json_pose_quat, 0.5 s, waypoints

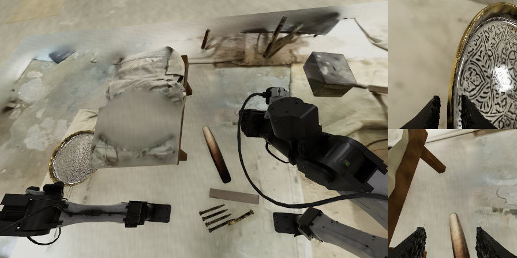R 301 -80 338, 76 37 -54, 15 -90 -40, 45. L 89 795 19, 57 51 -64, 81 -21 55, 21. Camera 47 15 765, 43 14 -89, 6 -99 -13
{"right": {"position": [0.301, -0.080, 0.338], "rotation": [0.220, -0.878, 0.022, -0.426], "gripper": 0.045}, "left": {"position": [0.089, 0.795, 0.019], "rotation": [0.016, 0.652, 0.630, 0.423], "gripper": 0.021}}

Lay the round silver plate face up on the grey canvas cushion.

{"right": {"rotation": [0.225, -0.874, 0.026, -0.430]}, "left": {"position": [0.089, 0.794, 0.018], "rotation": [0.021, 0.654, 0.629, 0.419], "gripper": 0.000}}
